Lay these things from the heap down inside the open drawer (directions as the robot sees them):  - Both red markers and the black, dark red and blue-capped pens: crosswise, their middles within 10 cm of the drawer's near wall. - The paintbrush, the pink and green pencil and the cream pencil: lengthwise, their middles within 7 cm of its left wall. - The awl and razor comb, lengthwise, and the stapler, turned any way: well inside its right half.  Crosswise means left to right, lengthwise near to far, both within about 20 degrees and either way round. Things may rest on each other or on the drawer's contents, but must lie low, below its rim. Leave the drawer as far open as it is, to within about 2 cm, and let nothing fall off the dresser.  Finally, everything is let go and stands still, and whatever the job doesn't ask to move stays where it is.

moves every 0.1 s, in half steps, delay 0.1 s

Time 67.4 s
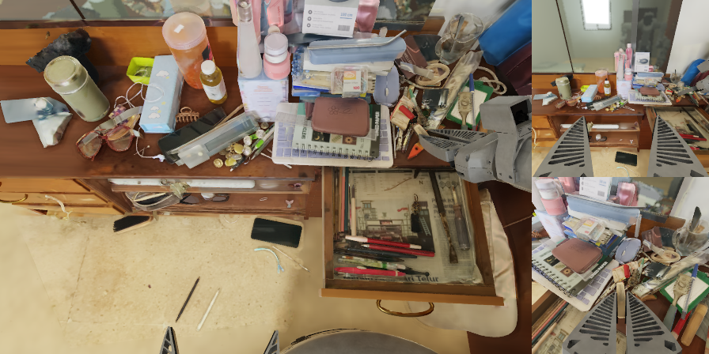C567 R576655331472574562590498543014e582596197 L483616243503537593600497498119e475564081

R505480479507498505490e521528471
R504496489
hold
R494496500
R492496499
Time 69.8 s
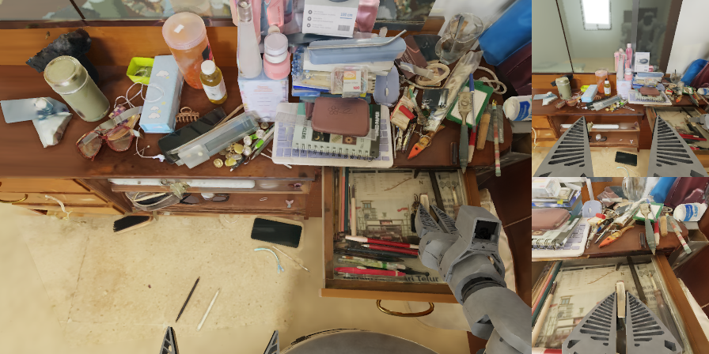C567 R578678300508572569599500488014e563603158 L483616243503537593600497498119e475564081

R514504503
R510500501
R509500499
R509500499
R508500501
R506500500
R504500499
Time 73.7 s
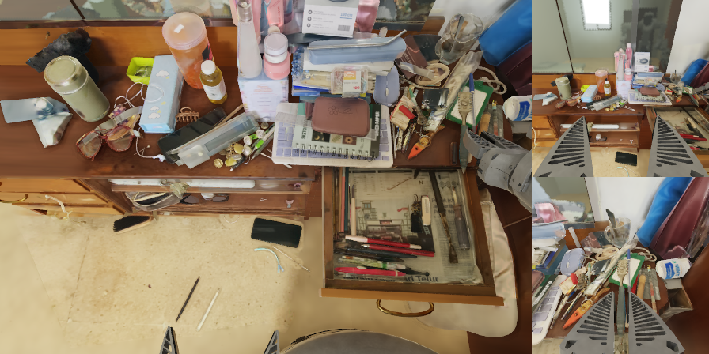C567 R599655332505568573599503490023e581602188 L483616243503537593600497498119e475564081

R504524514
R505516510
R504514506e515502505
R505512504e518504502
R515512501
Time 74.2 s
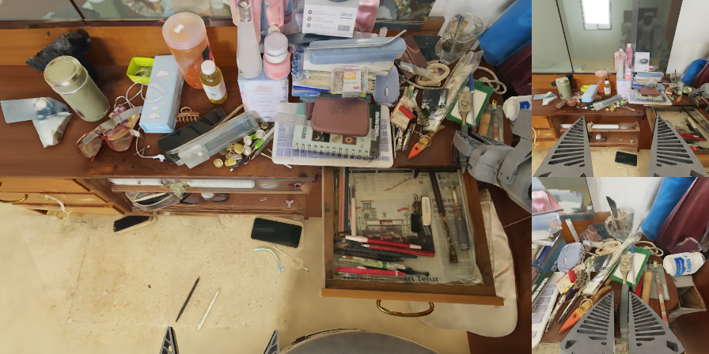C567 R597661334503570571599505491023e582600192 L483616243503537593600497498119e475564081

R513512500
R506508500
R505506498
R505504498
R505504498
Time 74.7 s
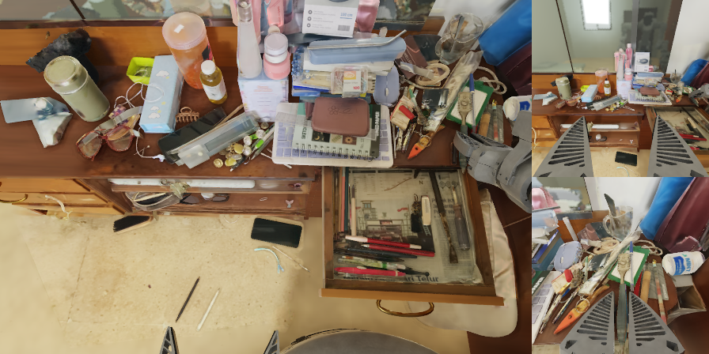C567 R598662334503570571599504491023e584601192 L483616243503537593600497498119e475564081

R505504498
R505504498
R505502498
R503502499
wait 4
R500500500498500499477
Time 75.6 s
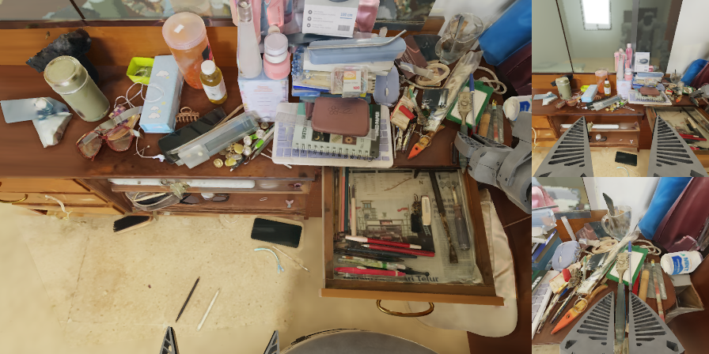C567 R599662334505570571599504490023e584601192 L483616243503537593600497498119e475564081

R500500500498500499477
R500500500498500499487
R500500500500500500487
R500500500500500500487
R500480500502500501490
R500462500504500499490
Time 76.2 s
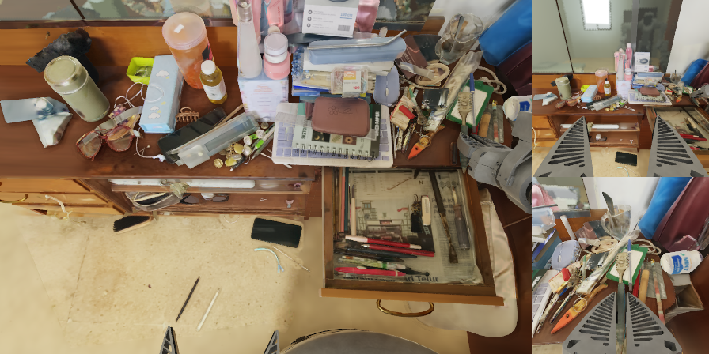C567 R599662334505570571599503490014e583601192 L483616243503537593600497498119e475564081

R498454493509500499490
R500458483509502499490
R502466471509502499490
R501470466511500498490e506528447
R504488476507500498490e509522463
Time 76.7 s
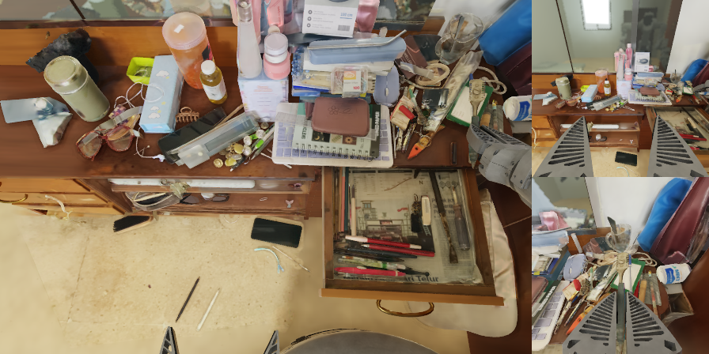C567 R598650331505564576599504490014e582604186 L483616243503537593600497498119e475564081

R506500489
R504500499
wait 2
R489506458501500498490
R476516416501498496490
R467530387501496496490
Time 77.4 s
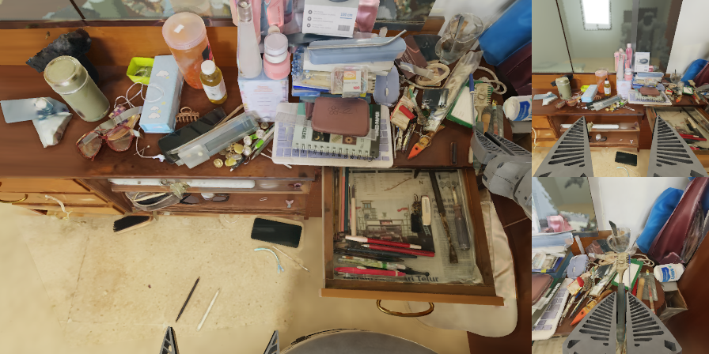C567 R597649325505562578600503491014e583607178 L483616243503537593600497498119e475564081

R475536383
R478540386496498494490
R477546390491496495490
R481562398482496496490
R484576406474496495490
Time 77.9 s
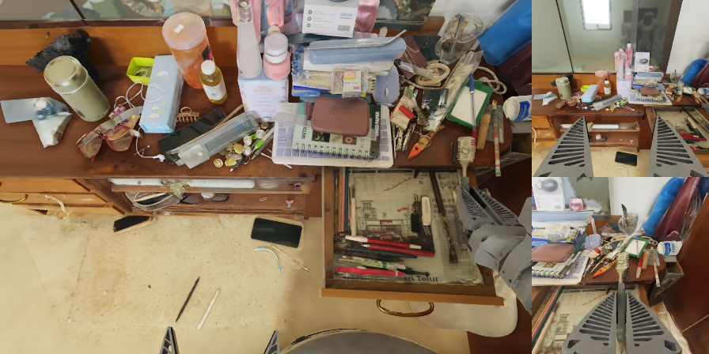C567 R588657299504564577600501495014e580612154 L483616243503537593600497498119e475564081

R488582430473496497490
R491584452473498499490
R498570476479500499490
R501546496487500500490
R505534504492500499490
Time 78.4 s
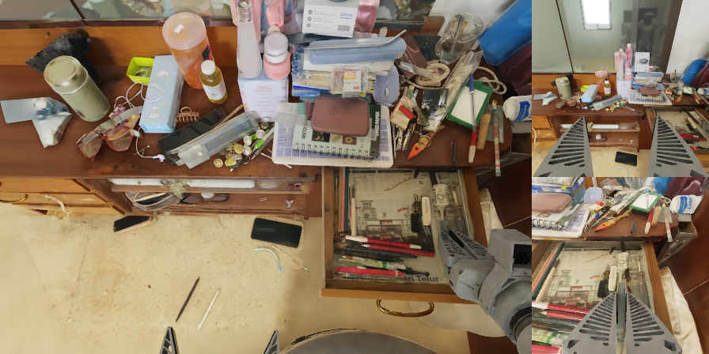C567 R585676286503578563600499497014e579612152 L483616243503537593600497498119e475564081

R503528503494500500490
R501516504
R501504504
R500498506
R499496504
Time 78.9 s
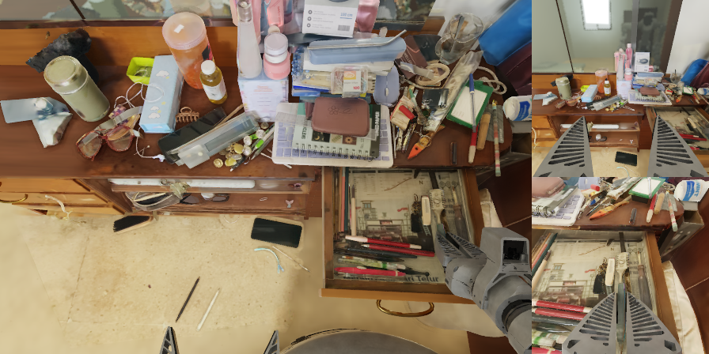C567 R586681286504580559600498497014e579612155 L483616243503537593600497498119e475564081

R499496504
R499496504
R499498504
R497498503
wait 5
R500500500500500500514
R500500500500500500512
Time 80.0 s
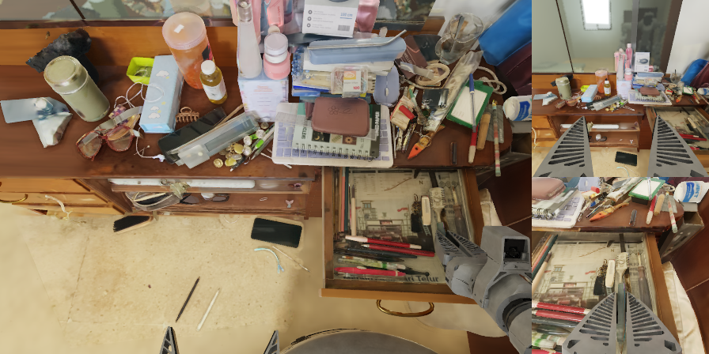C567 R586680286503580560600498497014e579612155 L483616243503537593600497498119e475564081

R500500500500500500510
hold
hold
hold
R505454521512502496500
R511410542524504491500
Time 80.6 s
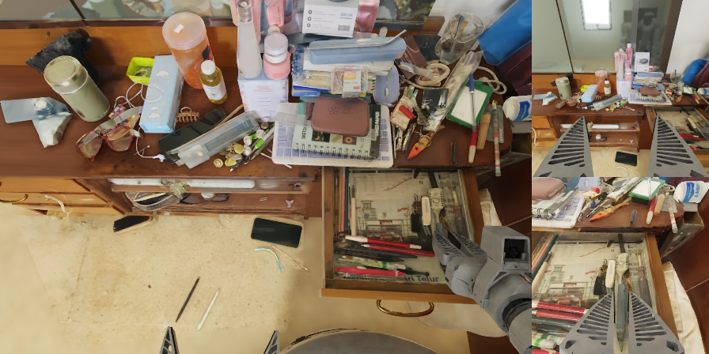C567 R585679287503579561600498497023e579611156 L483616243503537593600497498119e475564081

R530400561522508486500
R545414573514510484500
R549418591510508484500
R549426597505508485500
R551440609503508486500
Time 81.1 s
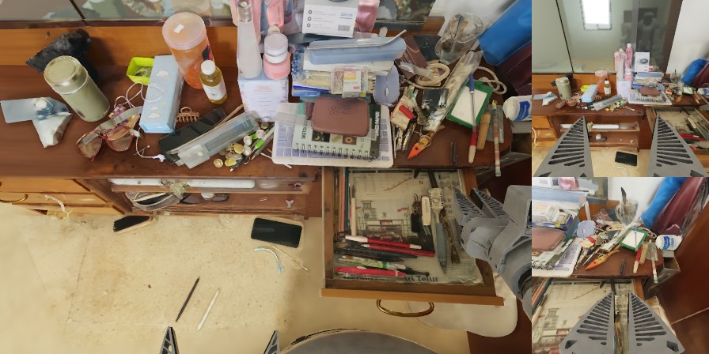C567 R591658305513570571599490492023e578609165 L483616243503537593600497498119e475564081

R546450616502508488500
R545462621501508490500
R541468626501506492500
R540472628499506491500
R539470630499506491500
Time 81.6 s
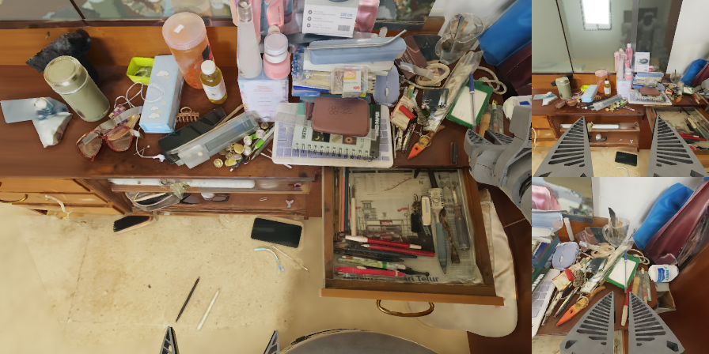C567 R600652333520569569598484488023e579599191 L483616243503537593600497498119e475564081

R527472581500504494500
R514476532
R509492503
R510498497
R510500497
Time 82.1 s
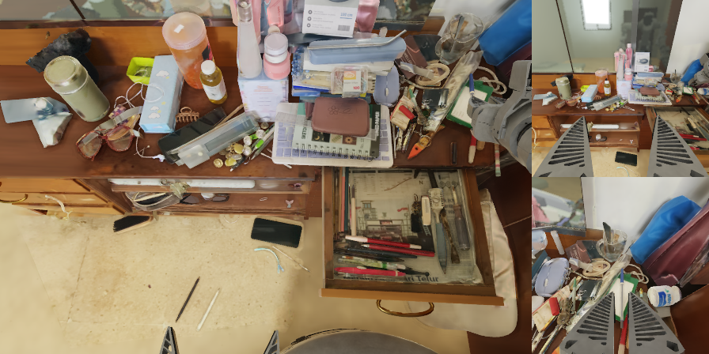C567 R603648346523569569597482486023e580589205 L483616243503537593600497498119e475564081

R510500497
R507500498
R505502498
R503502497
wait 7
R504514512496500501494
R509526522489502502494
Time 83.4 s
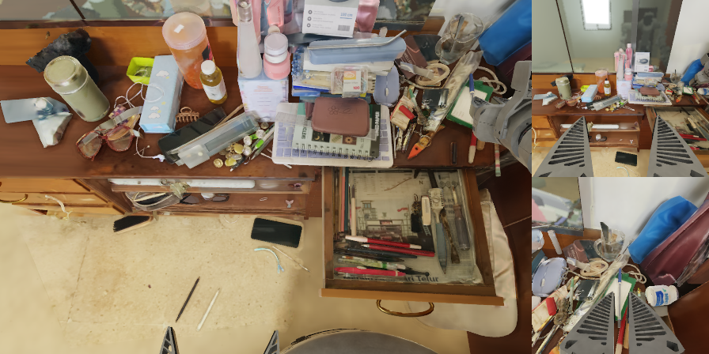C567 R604649346524569568597481486022e580588206 L483616243503537593600497498119e475564081

R508522530490502503500
R504516531495500502500
R501516522
R499510515499500502500
R494508511
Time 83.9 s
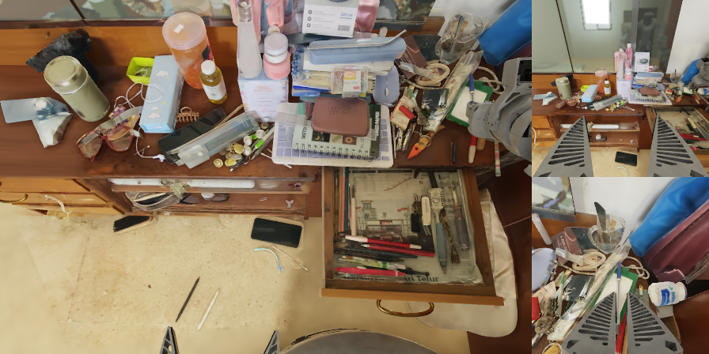C567 R606657350524574563597480486017e582579214 L483616243503537593600497498119e475564081

R495506509
R495506507e511502504
R498506506e514502503
R503504503
R502504501
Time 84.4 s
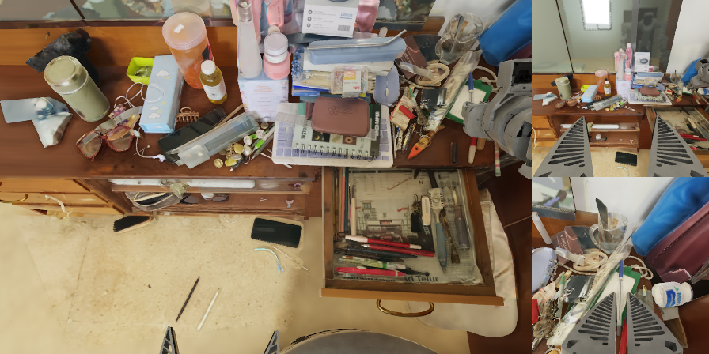C567 R606659351524574563597481486017e584578215 L483616243503537593600497498119e475564081

R498504499
R497504497
R497504497
R497504497
R496504499
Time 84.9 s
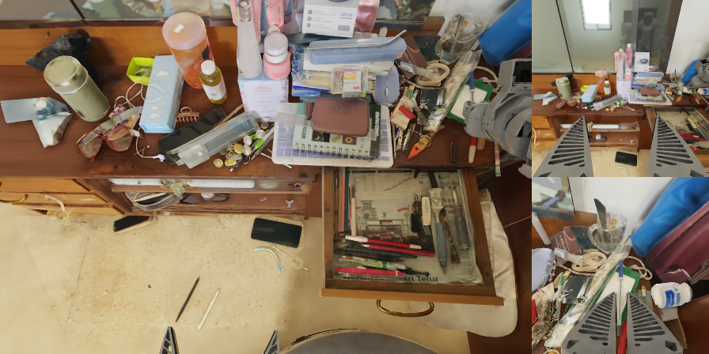C567 R606659351524574563597481486017e584578216 L483616243503537593600497498119e475564081

R496504499
R496502499
R497502497
R497502497
R496504499
R498504499
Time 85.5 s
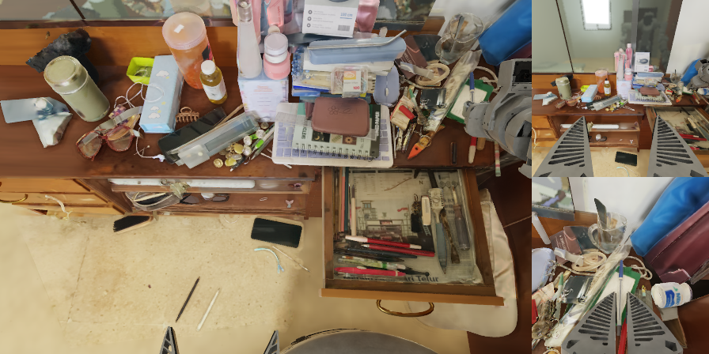C567 R606659351524574563597481486017e584578216 L483616243503537593600497498119e475564081

hold
R497502497
R497502497
R499502497499500502483
R498502499499500502483
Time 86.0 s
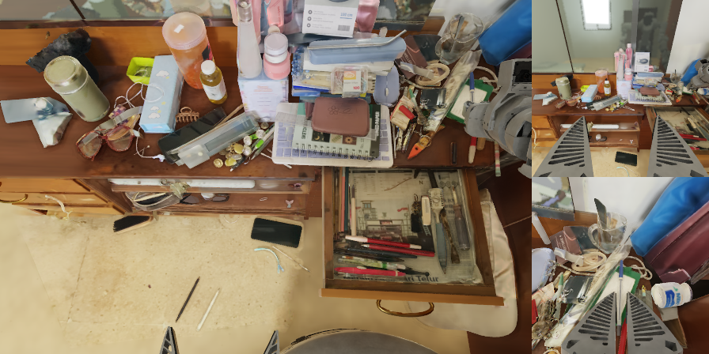C567 R606659351524574563597481486011e584578216 L483616243503537593600497498119e475564081

R500500500500500500495
R500500500500500500495
R500500500500500500495
R500482500503500499495
R500462500504498499495
R498450495509498499495
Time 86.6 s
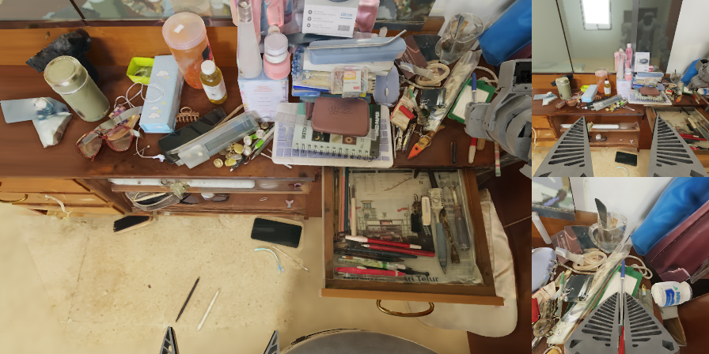C567 R606657350523574563597481486005e584580214 L483616243503537593600497498119e475564081

R495452490511498498495
R493460478511498498495
R497462473514498496495
R502478482510500497495
R505494491
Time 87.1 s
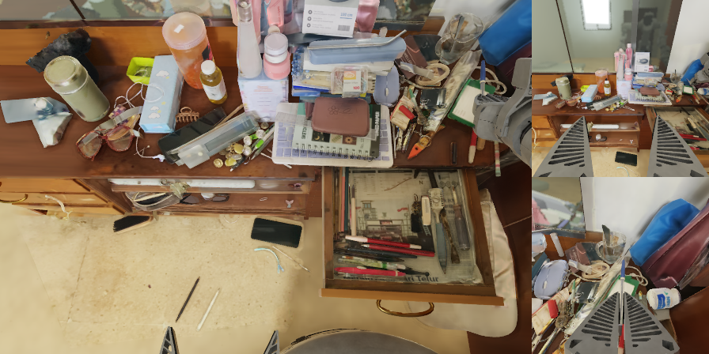C567 R603647347522568570597482487005e583590205 L483616243503537593600497498119e475564081

R508494501
R508492503
R508492503
R508492503
R503494503
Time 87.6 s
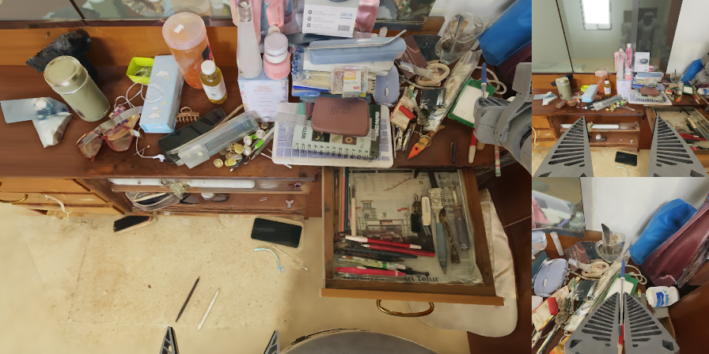C567 R604647346523567570597481486005e583591204 L483616243503537593600497498119e475564081

R501496503
R501496503
R501496503
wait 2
R501498503e501498503
R499496508504498501495e501502498
R497494516509494503495e503508492
R486494523513490506495e505516485
R481494523517488506495e505522479
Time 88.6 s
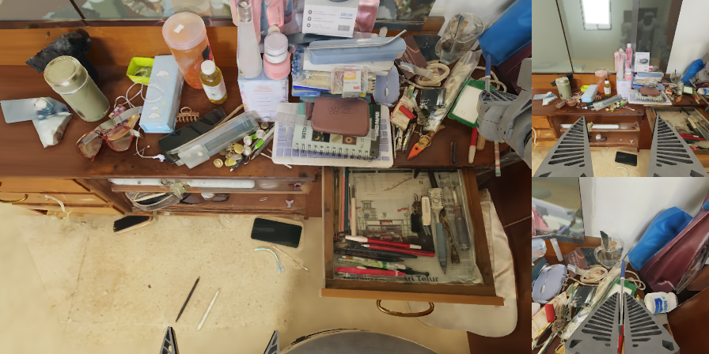C567 R604645349522564574598482487005e583593203 L483616243503537593600497498119e475564081

R483486526520484505495e507526473
R476484521522478503495e507530467
R469478517525474500495e507532462
R458478506524468498495e509534456
R448478492522462493495e509534455
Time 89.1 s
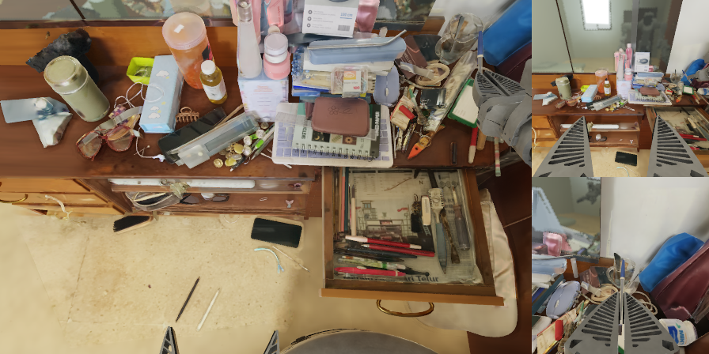C567 R599638355507547588599485501005e585599195 L483616243503537593600497498119e475564081

R438482476521458488495e511534451
R424494457518454485495e510534446
R414512436514450479495e509532444
R407530415509446475495e510530442
R405552395502444471495e510528442
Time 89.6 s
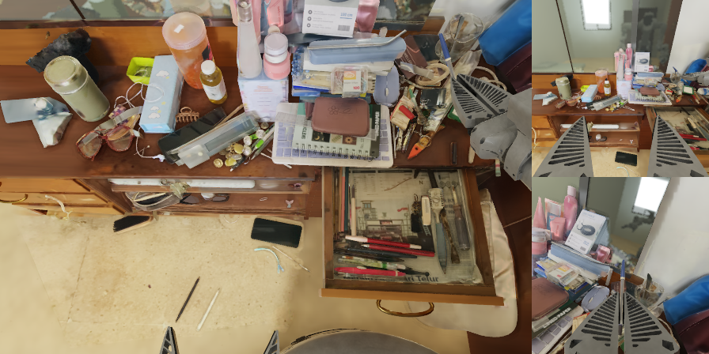C567 R581634347477534591588468534005e587606184 L483616243503537593600497498119e475564081

R412572376497444467495e510524442
R421590362493446466495e510522442
R433604352488448466495e509520444
R450610347484450467495e508516448
R469610347484454467495e508514452
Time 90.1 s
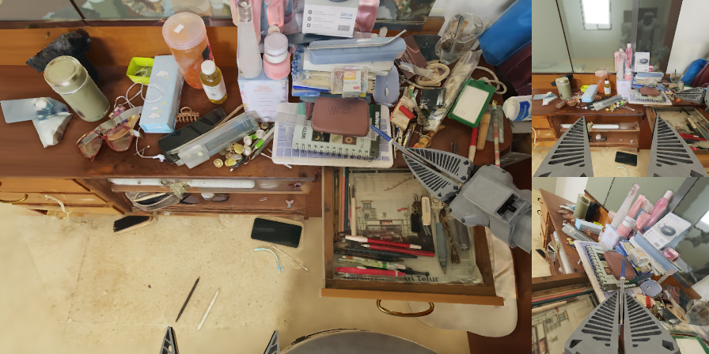C567 R562653316449548572551450570005e589611171 L483616243503537593600497498119e475564081

R483604354483460469495e507510456
R495596367482466473495e505508461
R505578389484472478495e506506470
R508558416487480483495e505504479
R506536445491488490495e503502486
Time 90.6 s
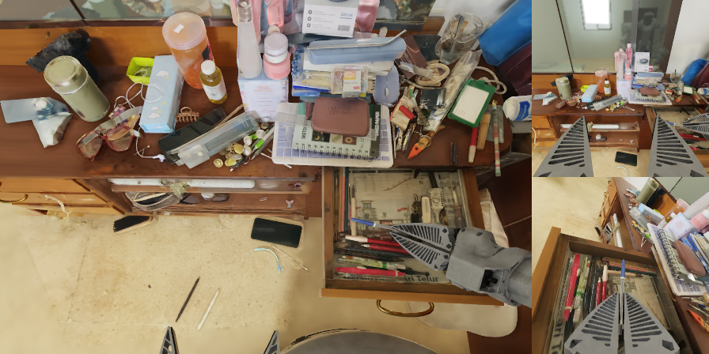C567 R559674286445568549515451586005e590614162 L483616243503537593600497498119e475564081

R504518472495494496495e501502492
R503510486
R501508490
R501508490
R501508490
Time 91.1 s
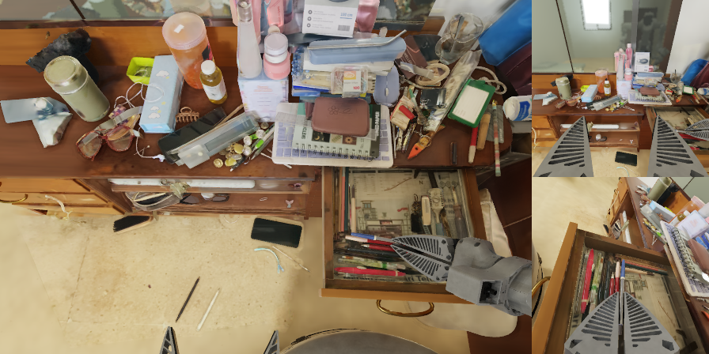C567 R559677282446571545511452587005e590614161 L483616243503537593600497498119e475564081

R501506492
R501504496
hold
hold
hold
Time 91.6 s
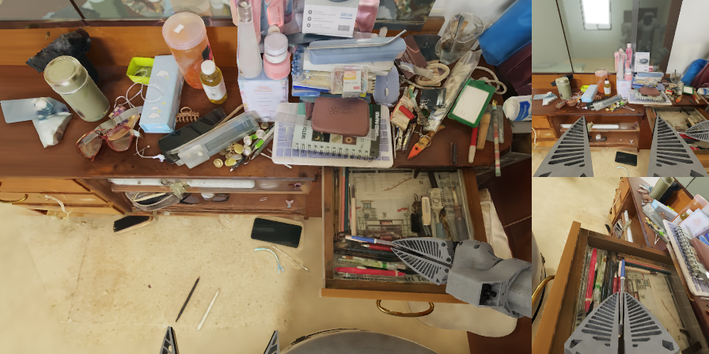C567 R559678281446571544511453588005e591614161 L483616243503537593600497498119e475564081

hold
R500498500500500500514
R500498500500500500513
R499498502500500500511
hold
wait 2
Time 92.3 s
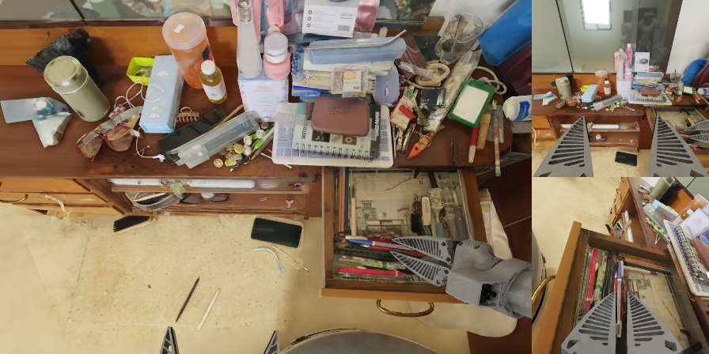C567 R559678280446571544510454588016e590614160 L483616243503537593600497498119e475564081

R498482512500520506500
R497466522497540514500
R499460527495550520500
R507462530495550520500e464492458
R519464536496550518500e478494467
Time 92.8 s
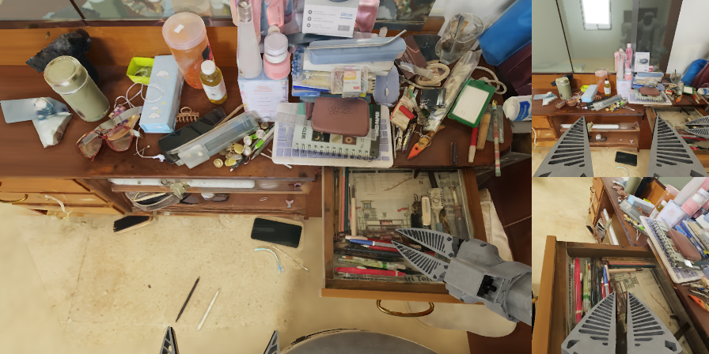C567 R560672285452568555536458583016e581612156 L483616243503537593600497498119e475564081

R529470538494550517500
R530468542496550518500
R525466543496550518500e460484499
R527466543496550518500e468486506
R534466543496550518500
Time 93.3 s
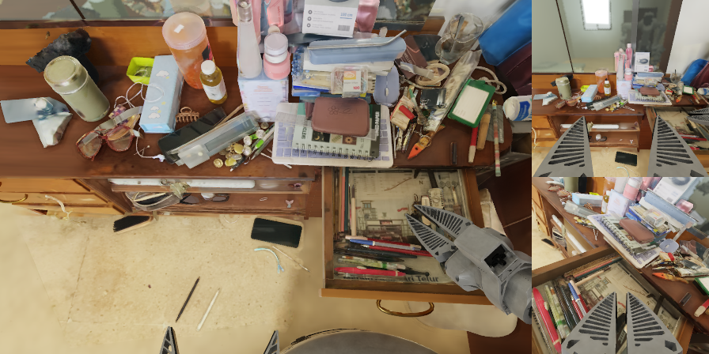C567 R567664295470566569573469561016e571608153 L483616243503537593600497498119e475564081

R530460547498548518500
R532460549496548518500e458472536
R554466557497548516500e483482554
R572472566497548516500
R596480570497544514500
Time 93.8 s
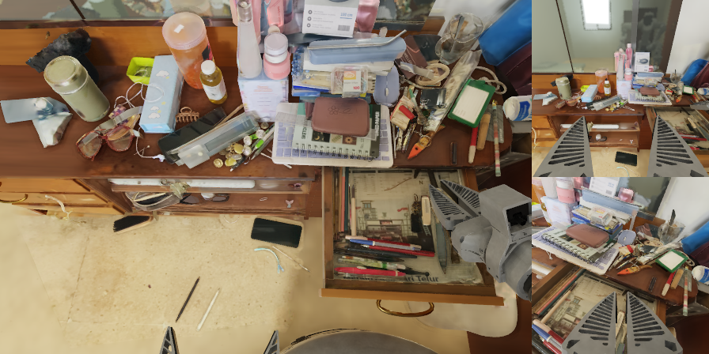C567 R579657306492566575595483526016e564603162 L483616243503537593600497498119e475564081

R601484573497538514500e517484591
R605484575498536512500
R610482574499536510500
R603482576498536512500
R601482575498534512500
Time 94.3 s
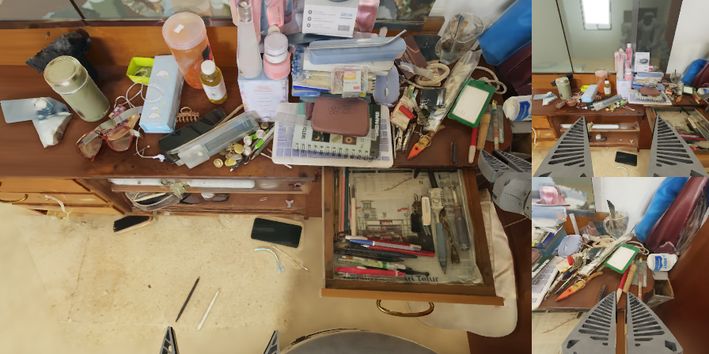C567 R607656322509569572600494493016e567598183 L483616243503537593600497498119e475564081

R554480551500520506500e523472563
R512482525501506503500
R503496503
hold
hold
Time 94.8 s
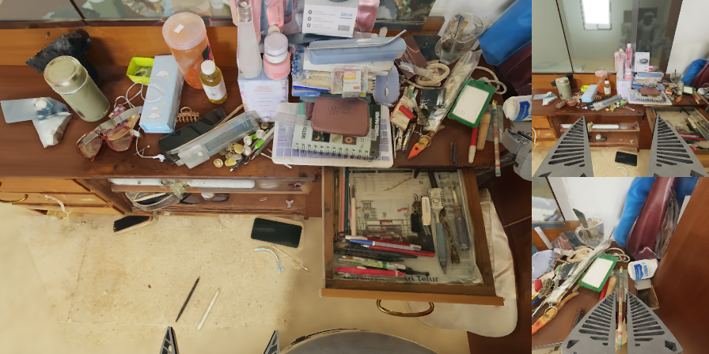C567 R617654330515570570598498481016e570593195 L483616243503537593600497498119e475564081

hold
hold
hold
hold
hold
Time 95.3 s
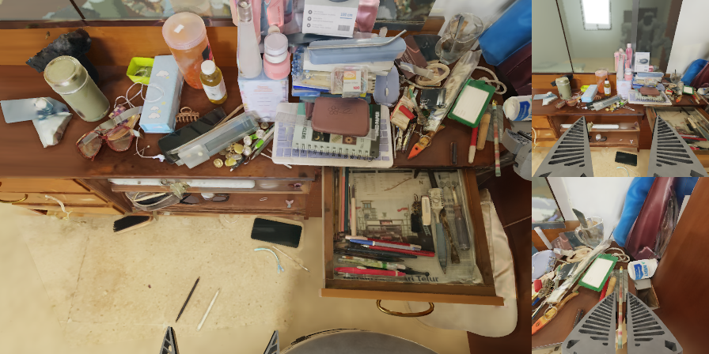C567 R616654330515570570598498481016e571592195 L483616243503537593600497498119e475564081

R500514511496500501500
R504530520489500502500
R507534522489500502500
R505528521491500501500e536492531
R504524514e533504516
R516522503
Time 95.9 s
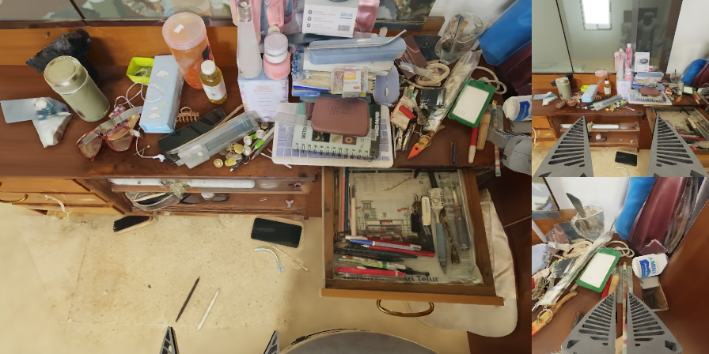C567 R616661334513575565598499481016e575589202 L483616243503537593600497498119e475564081

R508516501
R503512503
R504512501
R504514499e518512496
R504510499e518512496
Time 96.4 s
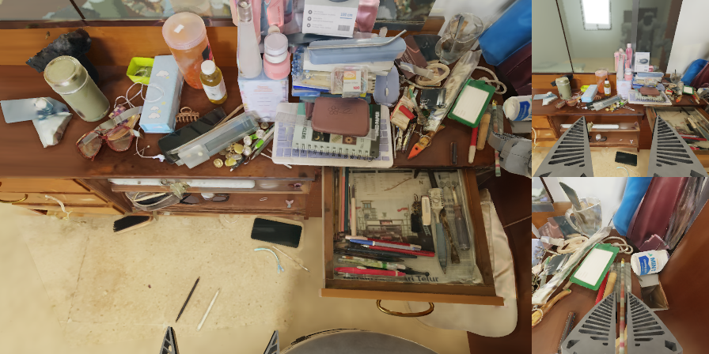C567 R616664335513575565598499481016e577590202 L483616243503537593600497498119e475564081

R511512493
R503510492
R500508494
R499506496
hold
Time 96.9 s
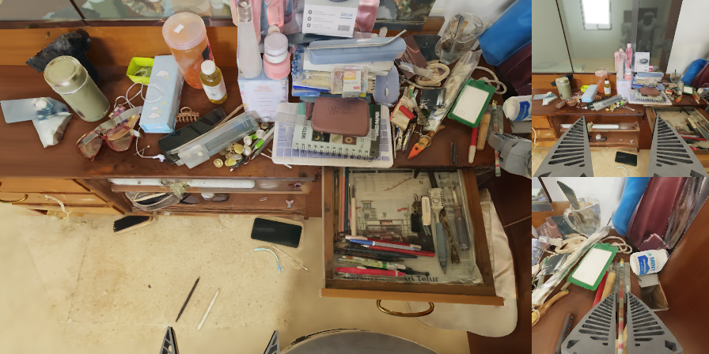C567 R617665335514575565598498481016e579592202 L483616243503537593600497498119e475564081

hold
hold
R499502497499500502483
R499502497499500502483
R500502500500500500495
R500500500500500500495
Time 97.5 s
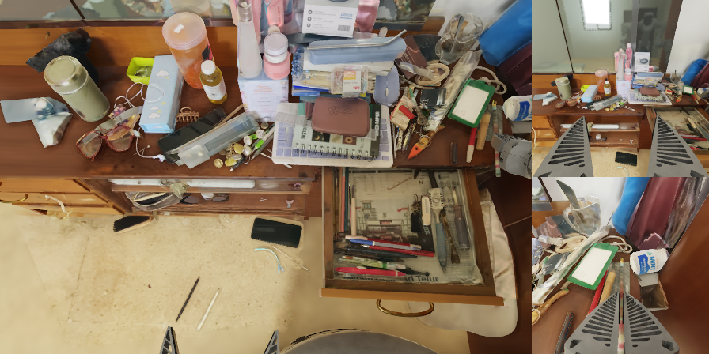C567 R617665335514575564598498481005e579592202 L483616243503537593600497498119e475564081

R500500500500500500495
R500482500502500501495
R500464500504500499495
R495452496509498499495
R494454487510498497495
R494460475511500498495
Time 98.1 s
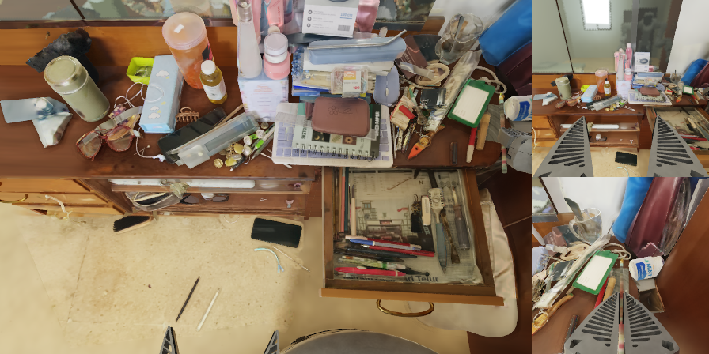C567 R617658334514573567598499481005e578594199 L483616243503537593600497498119e475564081

R492464470511500498495e500540445
R495482479507500498495e507530462
R510498489
R507500498
R504496501
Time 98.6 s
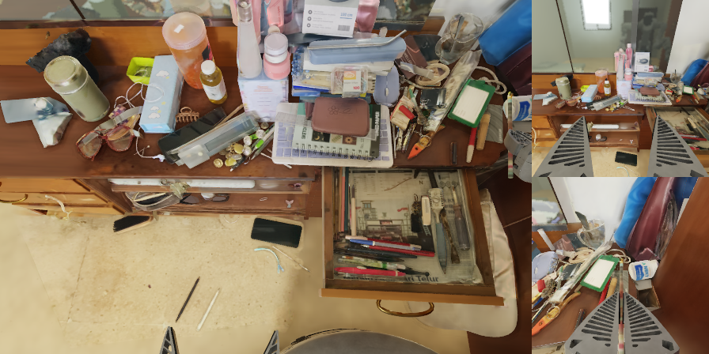C567 R616653330515568571598499481005e578599191 L483616243503537593600497498119e475564081

R503494503
R501496503
R499496502
hold
hold
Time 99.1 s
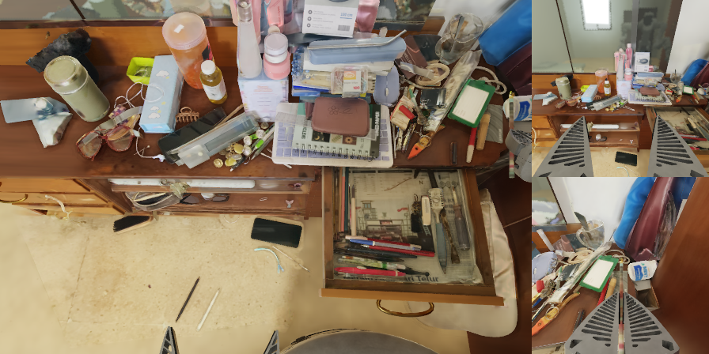C567 R616652330515568572598498481005e577599190 L483616243503537593600497498119e475564081

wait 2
R462500470504498501495
R424500440506496502495
R406510418505494504495
R411514414505496504495e467526393
R414514413505496504495e475522390
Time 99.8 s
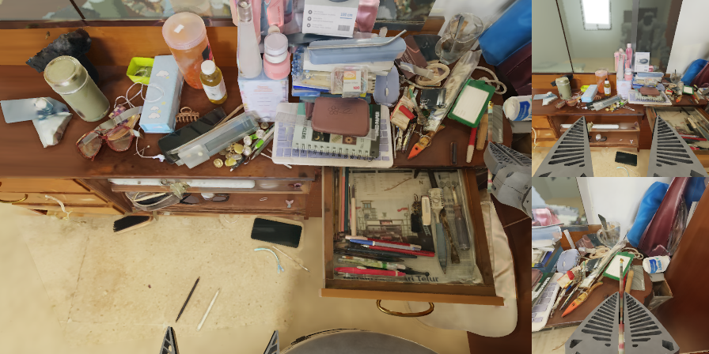C567 R601650320511565576599501485005e571603176 L483616243503537593600497498119e475564081

R412514412505496504495
R410516418502496505495
R404520424502496505495
R401526438499496504495e489498428
R400534446494496504495e494498449
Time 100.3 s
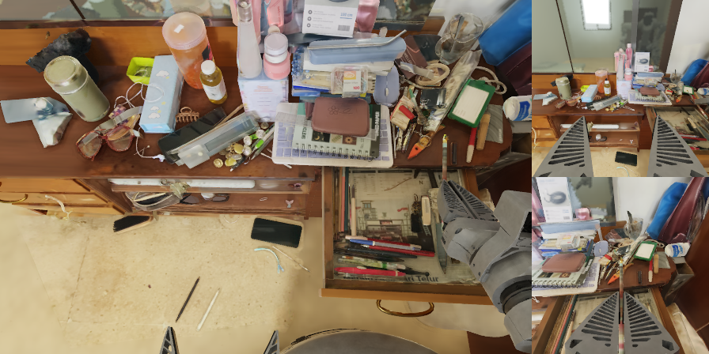C567 R575652302505561579599506489005e563604153 L483616243503537593600497498119e475564081

R399534456494494504495
R393534461494494506495
R388536463492494506495
R387538465492494506495e488490487
R412562473488494504495e500502506
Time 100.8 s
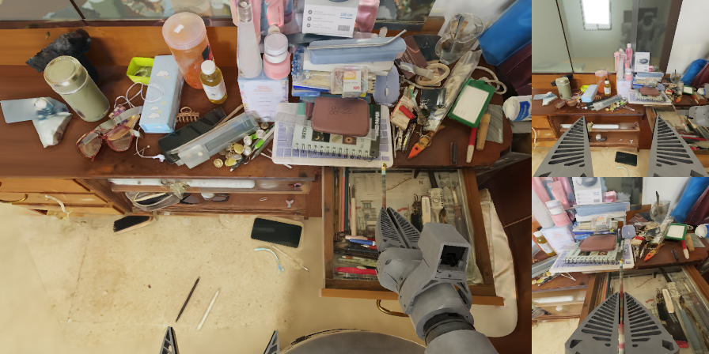C567 R548659292498565576599511494005e559601145 L483616243503537593600497498119e475564081

R440584483484496503495
R471572498487498502495
R487554506491498501495e516512533
R499538508494500500495e526520528
R509532510
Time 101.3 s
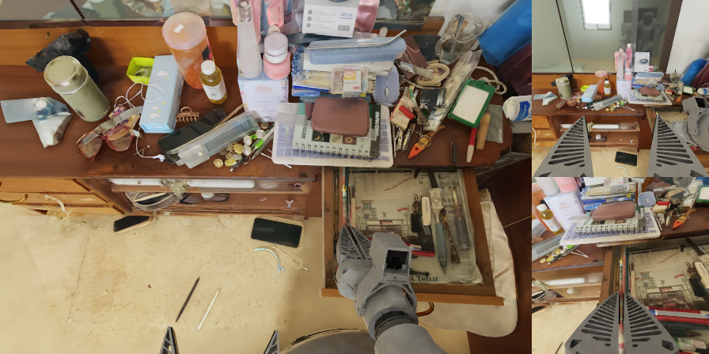C567 R535675288493573568599513496005e559601149 L483616243503537593600497498119e475564081

R506514508
R502504505
R502500505
R503500503
R503500503
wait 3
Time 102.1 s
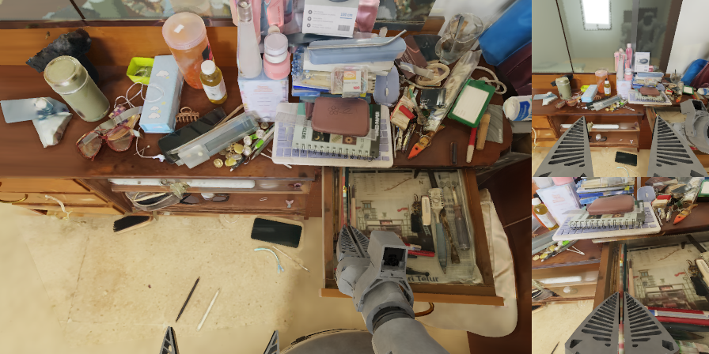C567 R536678289494573568599512495005e561603151 L483616243503537593600497498119e475564081

hold
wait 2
R498500499497498501514
R498500499497498501512
R496498501500498500511
R496498501
